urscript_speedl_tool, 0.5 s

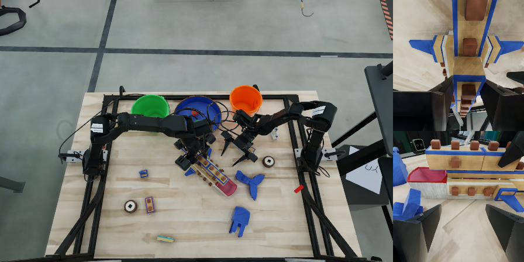R 126 975 326, -63 42 -65, -72 -3 69, 63. L 10 936 305, 36 87 -35, 69 0 73, 31. Camera 1021, -1 90 43, 100 2 0

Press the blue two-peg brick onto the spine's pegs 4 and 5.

speedl(in_tool([0.000, 0.000, 0.000, 0.00, 0.00, 0.00]), a=5) # right
rq_move(55) # right
speedl(in_tool([-0.012, 0.003, -0.009, -0.02, -0.05, 0.02]), a=5) # left
rq_move(98) # left
